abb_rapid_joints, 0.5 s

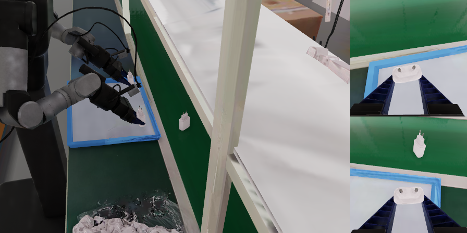R joints -1 -30 39 -119 14 56 -45, 359 -138 54, 73 12 -67, 17 -99 0, 49. L joints 0 44 -40 -121 -13 52 34, 356 183 55, 73 -12 -67, -16 -99 0, 49. Camera 234 -1228 843, 19 79 -58, 97 -23 1
T_ROB_R: MoveAbsJ [-0.6,-30.4,38.9,-119.4,13.7,56.4,-44.9], vmax, fine, tool0;
T_ROB_R: g_MoveTo 49.1;
T_ROB_L: MoveAbsJ [-0.3,43.9,-40.3,-120.9,-12.9,51.7,33.6], vmax, fine, tool0;
T_ROB_L: g_MoveTo 49.4;

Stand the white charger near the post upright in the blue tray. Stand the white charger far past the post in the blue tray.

T_ROB_R: MoveAbsJ [0.8,-28.2,40.4,-117.4,16.9,54.8,-44.1], vmax, fine, tool0;
T_ROB_R: g_MoveTo 37.9;
T_ROB_L: MoveAbsJ [1.7,43.8,-40.6,-119.7,-15.0,49.3,32.7], vmax, fine, tool0;
T_ROB_L: g_MoveTo 38.8;
